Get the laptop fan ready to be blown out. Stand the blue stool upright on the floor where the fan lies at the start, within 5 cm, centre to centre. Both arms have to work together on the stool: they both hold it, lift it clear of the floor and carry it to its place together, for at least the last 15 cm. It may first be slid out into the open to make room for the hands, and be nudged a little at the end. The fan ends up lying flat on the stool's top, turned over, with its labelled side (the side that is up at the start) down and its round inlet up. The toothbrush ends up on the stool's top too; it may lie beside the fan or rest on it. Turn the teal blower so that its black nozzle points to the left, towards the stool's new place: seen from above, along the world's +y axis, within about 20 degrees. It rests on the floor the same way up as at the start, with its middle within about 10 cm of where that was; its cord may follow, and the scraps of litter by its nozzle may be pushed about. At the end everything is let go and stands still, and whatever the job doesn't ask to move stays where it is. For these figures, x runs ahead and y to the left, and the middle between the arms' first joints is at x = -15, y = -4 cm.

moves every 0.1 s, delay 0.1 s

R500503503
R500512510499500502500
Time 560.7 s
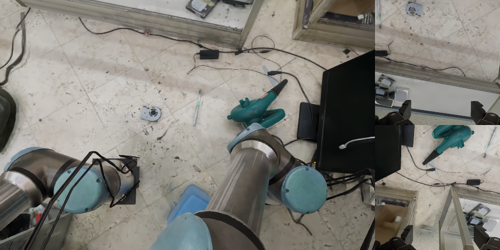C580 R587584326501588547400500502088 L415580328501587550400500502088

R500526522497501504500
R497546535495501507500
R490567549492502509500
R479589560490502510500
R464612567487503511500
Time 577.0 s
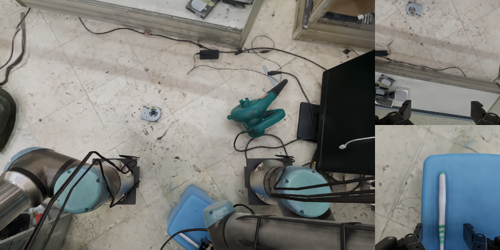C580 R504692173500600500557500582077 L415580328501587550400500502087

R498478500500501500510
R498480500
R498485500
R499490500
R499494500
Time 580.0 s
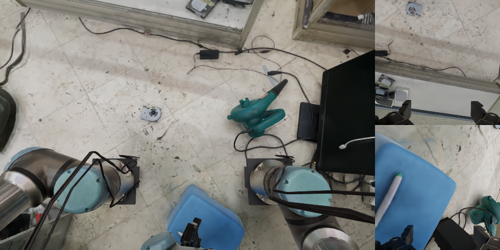C580 R505681197545569557489441580087 L415580328501587550400500502087

R477452534516468450500
R470450530514470449500
R464450525513471449500
R459451521511473450500
R456454516509475451500
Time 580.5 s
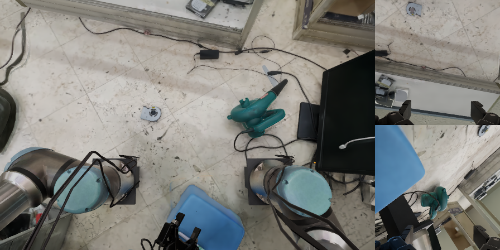C580 R497667207549532581437449558087 L415580328501587550400500502087

R454458512508477453500
R454463508507479456500
R455468505506482459500
R458473503505485464500
R463479501504487469500
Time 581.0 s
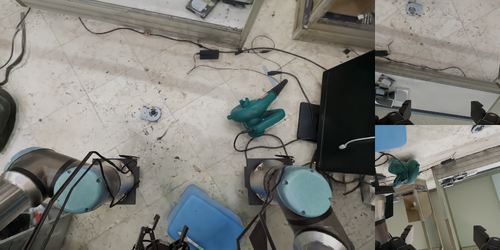C580 R484656210539506592411477539087 L415580328501587550400500502087

R469484500503490475500
R478489499503493482500
R486493499502496488500
R492496499501497493500
R496498499501499496500
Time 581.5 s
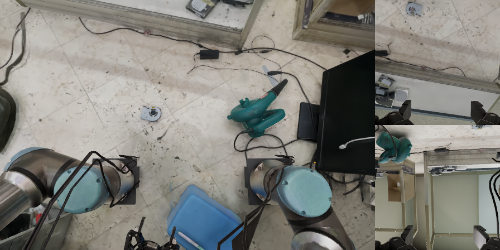C580 R476651210530494595405498530087 L415580328501587550400500502087

R498499499
hold
hold
hold
hold
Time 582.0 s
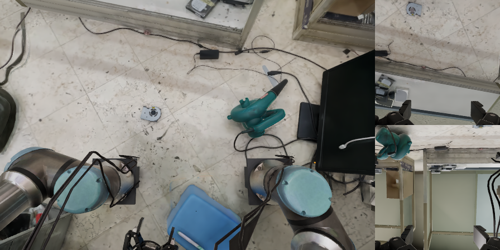C580 R475651209529493595404500529087 L415580328501587550400500502087

hold
L502502502
L506509508499498499500
L514519517498496497500
L523533528496493495500
L533548538495490492500
L543564545493487490500
L552581549492484489500
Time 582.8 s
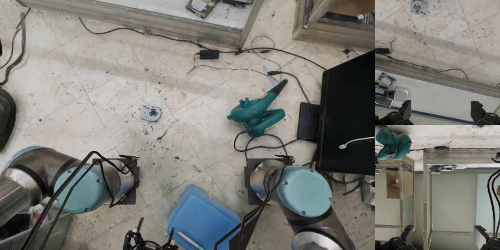C580 R475651209529493595404500529087 L421589336502588547400504496087

L560597550490481488500
L565612547489479487500
L551591534491483490500
L553601527490481490500
L554611519489479490500
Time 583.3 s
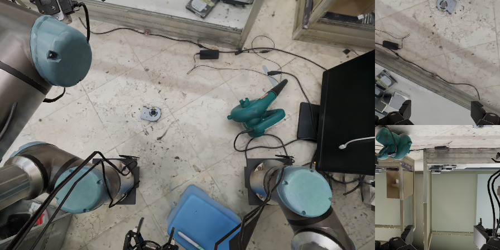C580 R475651209529493595404500529087 L437617350505592539404515476087

L543590512491483492500
L546605505490480491500
L546617496489477491500
L536595494491482493500
L537608484489478493500
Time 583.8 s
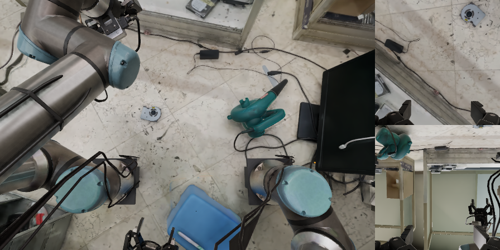C580 R475651209529493595404500529087 L452648353507595531413521455087

L534615473488476494500
L532626460486472494500
L523601465489478496500
L518602455489476496500
L511599447488475497500
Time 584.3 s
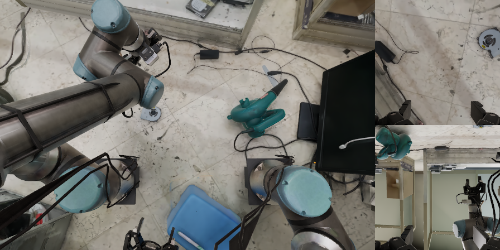C580 R475651209529493595404500529087 L461681345506598521428519433087

L505601437488472498500
L499599429487471498500
L492591425488470500500
L486580425489471501500
L482567428490473501500
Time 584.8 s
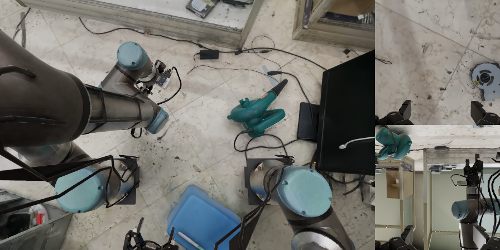C580 R475651209529493595404500529087 L462710326504599510451511413087

L479555434491476502500
L479543442492479502500
L480533451493482502500
L483524461495485502500
L487516471496489502500
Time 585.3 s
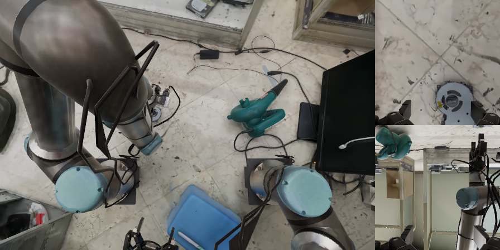C580 R475651209529493595404500529087 L457725308501600502472502404087

L491510482498493501500
L495505489499496501500
L497503494
L499501497
hold
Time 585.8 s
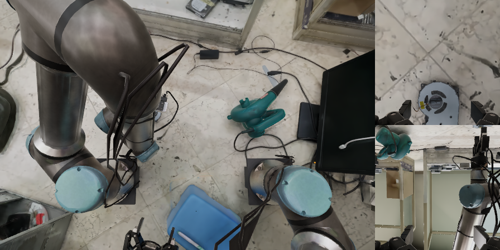C580 R475651209529493595404500529087 L455727303500600500478500402087

hold
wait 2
L500503501
L500505502
L500508503
L500510504500499500500
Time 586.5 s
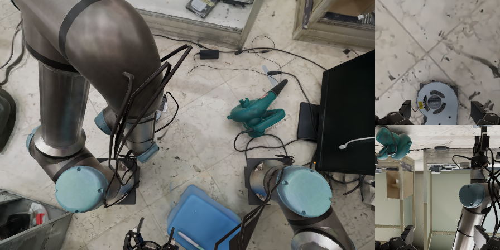C580 R475651209529493595404500529087 L455728303500600500478500402087

L500510504
L500510503
L500510503
L501509503
L501508502
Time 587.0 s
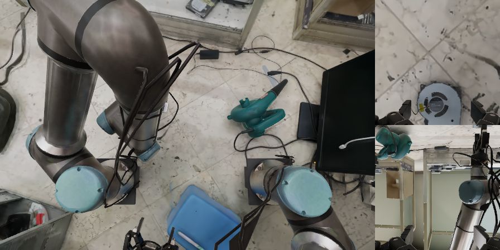C580 R475651209529493595404500529087 L455731304500600500479500402087

L501507502
L500507502
L500506501
L500506501
L500505501
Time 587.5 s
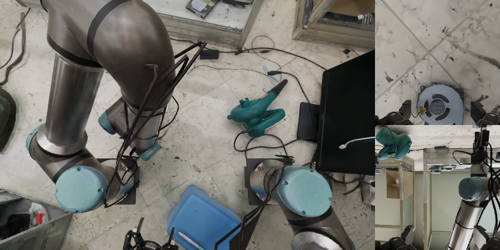C580 R475651209529493595404500529087 L455733304500600500479500402087

L500505501
L500504501
L500504501
L500504501
L500504501
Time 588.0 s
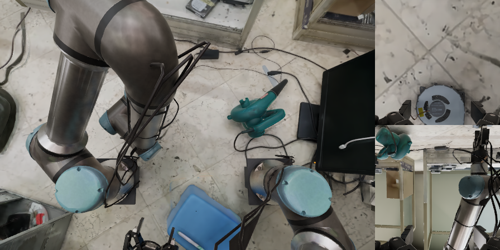C580 R475651209529493595404500529087 L455734304500600500479500402087

L500504501
L500504501
L500504501
L500504501
L501503501
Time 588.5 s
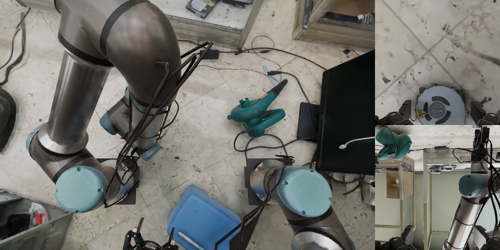C580 R475651209529493595404500529087 L455736304500600500479500402087

L501502501
L501502501
hold
hold
hold
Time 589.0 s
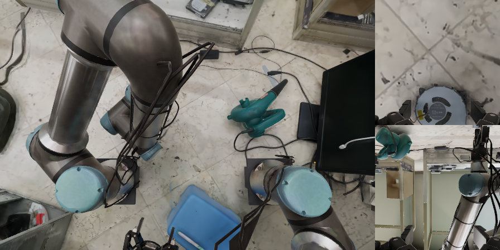C580 R475651209529493595404500529087 L455736304500600500479500402087

hold
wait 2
L499499500500499500462
L499498500500499500462
L499498500500499500462
hold
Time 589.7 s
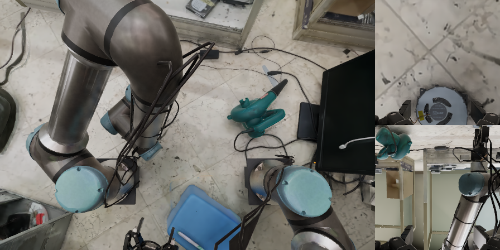C580 R475651209529493595404500529087 L455736305500600500480500402079

L500495500500500500471
L500492500500500500477
L500488500500500500477
L500484500500500500477
L500481500
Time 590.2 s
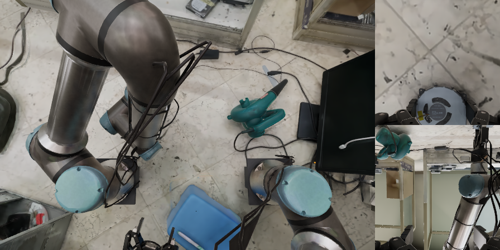C580 R475651209529493595404500529087 L455734305500600500480500402073

L500480500
L500481500
L500482500
L500487500
L500491500
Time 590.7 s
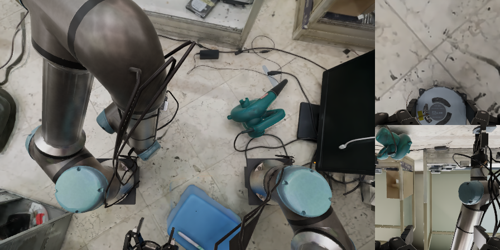C580 R475651209529493595404500529087 L455729305500600500480500402073

L500495500
L500498499
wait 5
L501500499499500500490
L504501495497499500490
L508501489493498501490
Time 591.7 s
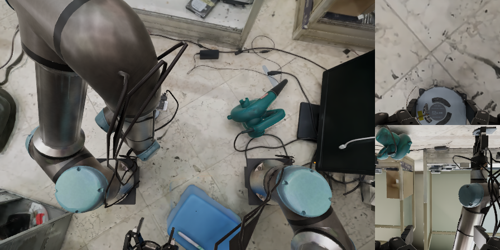C580 R475651209529493595404500529087 L455728304500600500480500402073

L513501483489497502490
L517500475486495504490
L521498468482493506490
L523494462480492508490
L524489457478491509490
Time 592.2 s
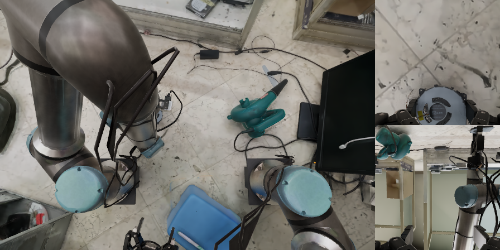C580 R475651209529493595404500529087 L459728299497599488484488402073

L524483454477490511490
L523477452476489512490
L522471452477489513490
L520467454478489514490
L518465457481489514490
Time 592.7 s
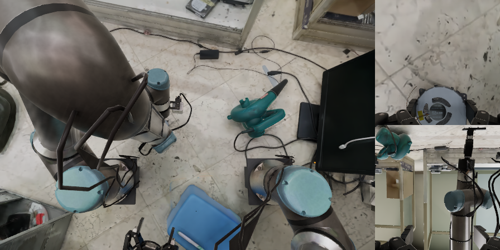C580 R475651209529493595404500529087 L467722284489592462498461408073

L515466462483490513490
L512470469487492511490
L509476477490494509490
L506484486494496506490
L504490492496498503490
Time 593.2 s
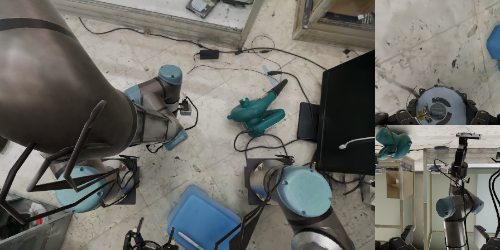C580 R475651209529493595404500529087 L471714274483584448510449415073

L502495496
L501498498
hold
hold
hold
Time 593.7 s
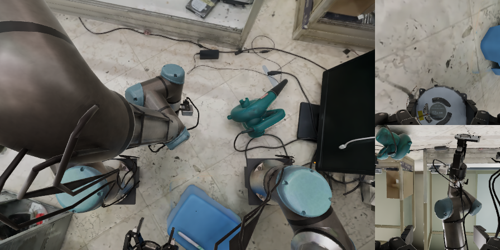C580 R475651209529493595404500529087 L472712273482582445512447416073

L500498497499499501490
L500494487496497505490
L499487471492494510490
L498478453486490516490
L497466435482487524490
L496454422478483531490
L496443413476480539490
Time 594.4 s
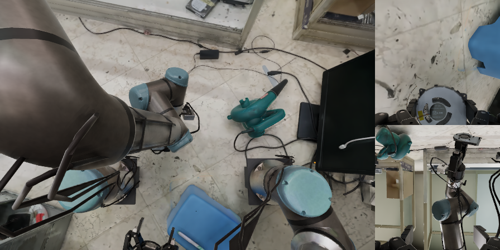C580 R475651209529493595404500529087 L472707263478573436525440424073

L496433409476478546490
L498425409478478552490
L501421413481478556490
L504420420484479558490
L507424428487481558490
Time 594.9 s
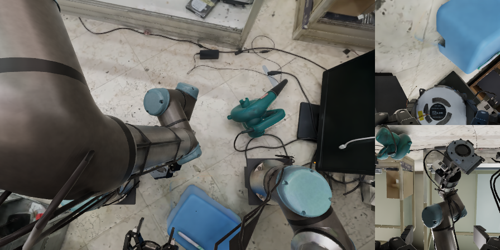C580 R475651209529493595404500529087 L472685233467537413571448452073

L510431438491483555490
L511441448494486550490
L511453459496489542490
L509466471498492532490
L506479482499495521490
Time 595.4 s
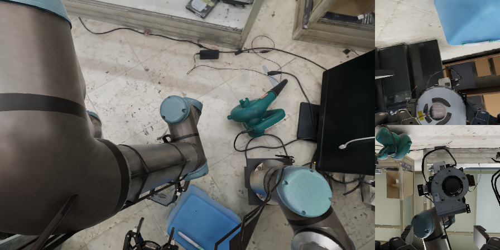C580 R475651209529493595404500529087 L474667218469512406593485467073

L504488490500497512490
L502494495500499506490
L501497498500499503490
hold
hold
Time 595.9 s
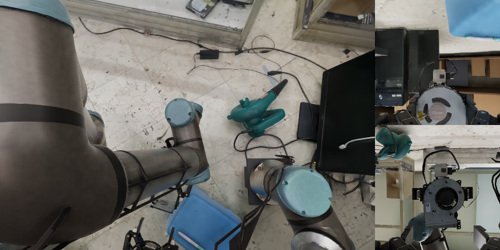C580 R475651209529493595404500529087 L476663214471507405596498471073

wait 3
R501500502 L499501498
R501500504 L498501496
R502500506 L498501494
R501500505 L498501495
R502499505 L498501495
R501499505 L498501495
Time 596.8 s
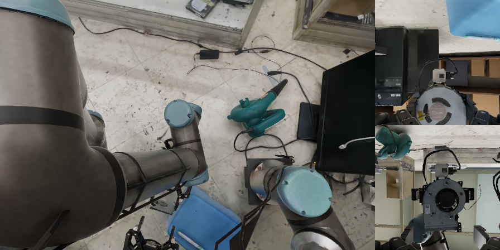C580 R475651210529492595404500530087 L476663213472507404596498471073

R502499505 L498500495
R501499505 L498500495
R501499505 L498500495
R501499505 L498500495
R501499504 L498501495
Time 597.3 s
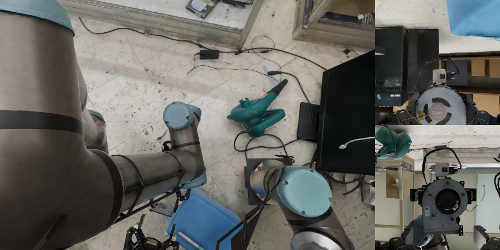C580 R476651212529492595404500530087 L475663212472507404596498471073

R501499504 L499501496
R502499504 L499501496
R502499504 L499501496
R502499504 L499500496
R501499504 L498500496
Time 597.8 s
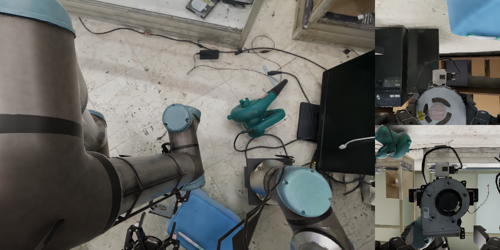C580 R476651213529492595404500530087 L475664211472507404596498471073

R501499504 L498500496
R501499503 L499500497
R500499502 L499501498
R500498502499500500460
R500498501499500500460
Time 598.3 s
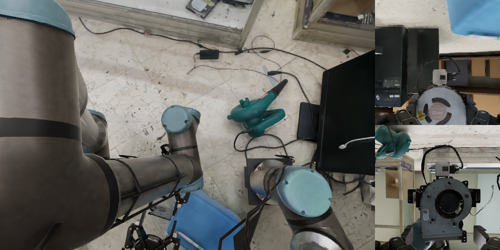C580 R477651214529492595404500530087 L474664210472507404596498471073

R500498501499500500460
hold
R500499500500500500461
R500500500500500500475
R500500500501500500475
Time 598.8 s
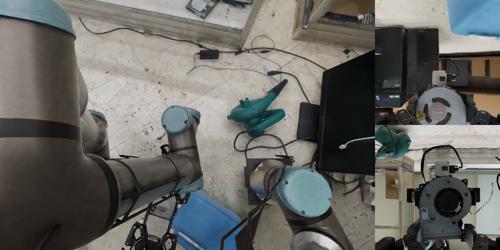C580 R476651214529493595404500529065 L474664210472507404596498471073

R500500500501500500475
L500499500500501501514
L500499500500501501514
R499500497 L501498503500501501514
R498500495 L502498506500500500514
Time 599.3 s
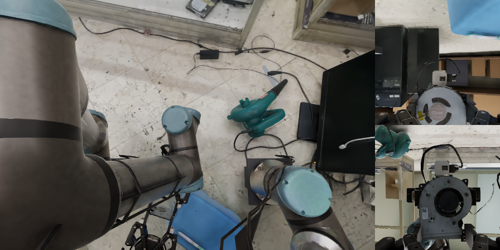C580 R477651214529493595404500529065 L474664209471507405596499471073

R497499492 L503497509500500500514
R497499490 L504496510
R497498490 L504496511
R497496490 L504493512
R497494489 L504491513
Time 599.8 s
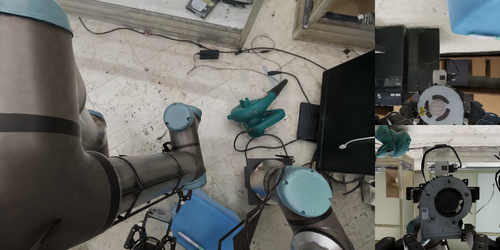C580 R476650212529492595404500530065 L475663212471507405596499471087

R497492489 L505488513
R497490489 L505486513
R497490490 L505487512
R497490491 L504487511
R498493493 L503491508
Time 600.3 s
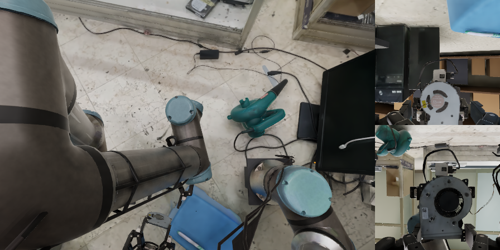C580 R475647209529492595404500530065 L476659216471507405596499471087

R498495495 L502494506
R499498497 L501496504
R499499498 L501498502
L501498501
hold
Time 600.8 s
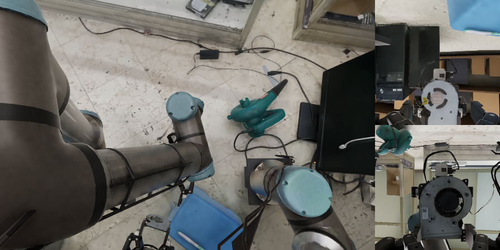C580 R475646208529492595404500530065 L477658217471507405596499471087

hold
hold
hold
hold
hold
hold
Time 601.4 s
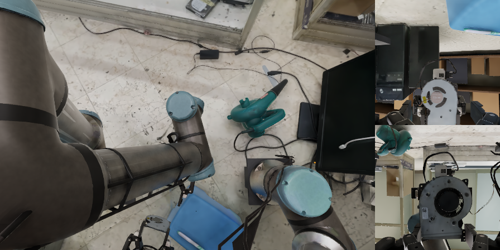C580 R475646208529493595404500529065 L477658217471507405596499471087

hold
L499503503500502497500
L500508512500508489500
L500517526500516479500
L503528544500526468500
L507539561500534459500
L512548575500539454500
L517551583500541455500
